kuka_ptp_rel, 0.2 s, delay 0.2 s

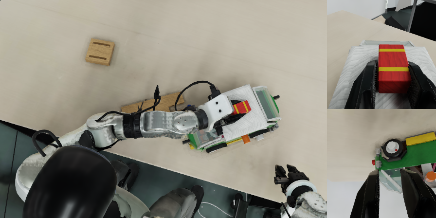R joints -2 -111 33 20 -89 -7 -50, 258 -372 123, 59 27 -76, -36 93 5, 24. L joints -76 -6 -51 30 -54 26 21, 349 -219 163, 63 -74 -25, -76 -65 0, 28. Camera 55 -128 928, 28 11 -95, 36 -93 0

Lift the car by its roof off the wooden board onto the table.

R: GRIP(23.8)
L: PTP_REL {A1 -1.76, A2 -1.97, A3 0.42, A4 4.69, A5 0.41, A6 -1.52, A7 -1.66}
L: GRIP(0.0)
